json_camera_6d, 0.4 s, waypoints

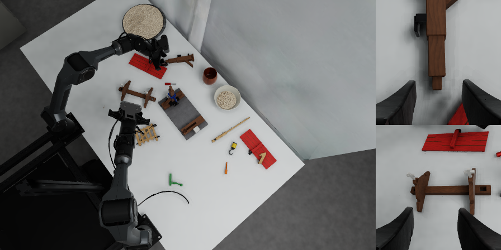R -242 -75 1025, -11 -62 78, 92 23 31, 44. L -118 -330 1221, 48 15 86, 16 96 -25, 45. Camera 1132, 0 -26 -97
{"right": {"position": [-0.242, -0.075, 1.025], "rotation": [0.375, -0.749, -0.547, 0.921, 0.232, 0.314], "gripper": 0.044}, "left": {"position": [-0.118, -0.330, 1.221], "rotation": [0.862, -0.254, -0.438, 0.156, 0.956, -0.249], "gripper": 0.045}}

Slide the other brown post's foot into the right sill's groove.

{"right": {"position": [-0.131, -0.010, 1.033], "rotation": [0.285, -0.517, -0.807, 0.887, 0.461, 0.018], "gripper": 0.044}, "left": {"position": [-0.117, -0.331, 1.220], "rotation": [0.862, -0.254, -0.439, 0.157, 0.956, -0.246], "gripper": 0.044}}
